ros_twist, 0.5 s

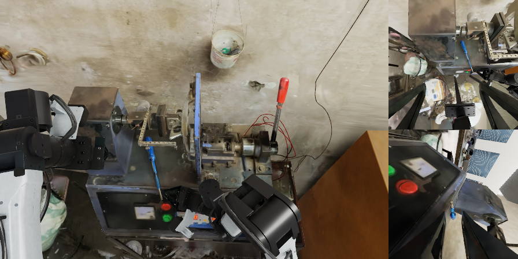R 276 109 24, 32 89 -32, -14 38 91, 31. L 272 275 309, 45 -1 -89, -1 -100 1, 98. Camera -5 -10 861, 53 5 -85, 5 -100 -3

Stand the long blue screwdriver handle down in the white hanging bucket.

right_twist: {linear: {x: -0.001, y: 0.001, z: 0.000}, angular: {x: 0.00, y: -0.01, z: 0.00}}
right_gripper: {position: 0.029}
left_twist: {linear: {x: 0.000, y: 0.000, z: 0.000}, angular: {x: 0.00, y: 0.00, z: 0.00}}
left_gripper: {position: 0.098}
